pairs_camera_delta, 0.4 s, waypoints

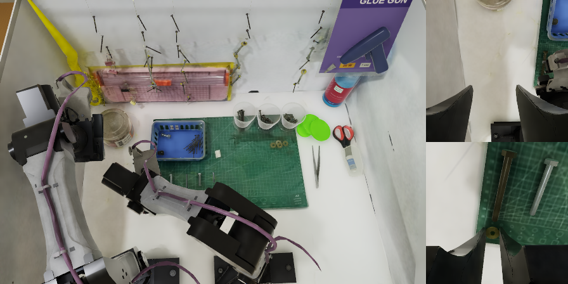R -159 169 907, -8 7 99, 97 -22 9, 16. L -288 23 764, -2 -6 100, 100 -4 2, 51. Camera 920, 1 -40 -92

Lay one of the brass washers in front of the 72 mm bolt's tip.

R: position x=-9 y=-11 z=-12 rotation rx=+1.9 ry=-1.7 rz=+1.1 grip=+15 | L: position x=+0 y=+0 z=+0 grip=+1
